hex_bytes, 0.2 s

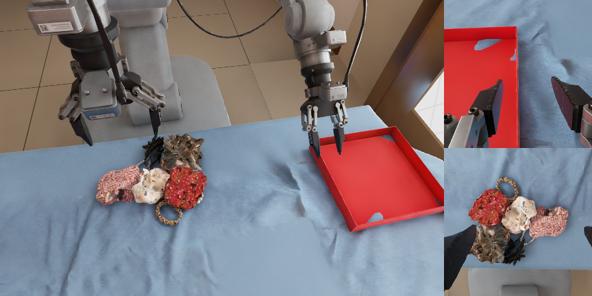R -148 379 296, 2 99 -12, -98 -1 -20, 100. L 252 520 385, 18 64 -75, -97 0 -24, 47. Camera 615, 2 80 60, 100 -3 0

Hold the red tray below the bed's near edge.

7FF8048018017FC8080007FB7F78138008008008D5
